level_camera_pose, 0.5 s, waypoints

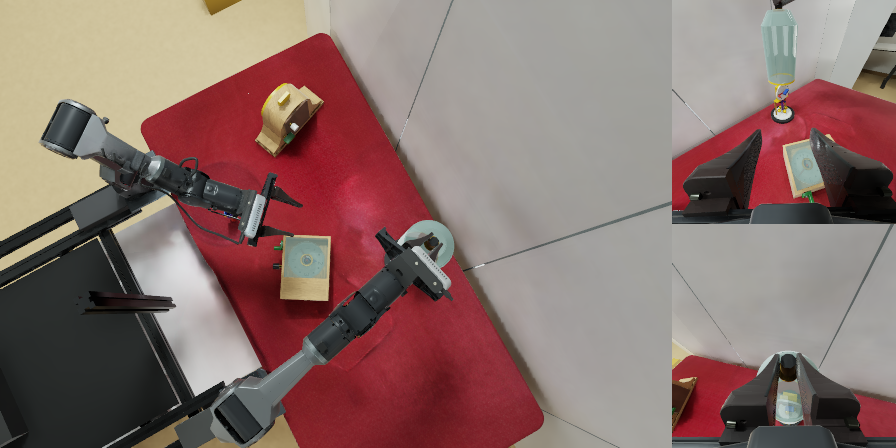R 185 998 125, 68 42 61, 67 0 -75, 19. L -96 1145 196, 91 34 -24, -26 0 -97, 61. Camera 1397, 0 99 16, 100 0 0
R546750281568542561567500425019 L476786299591534476474500403061

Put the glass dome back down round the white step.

R547765281568542560566500425000 L476786299591534476474500403060
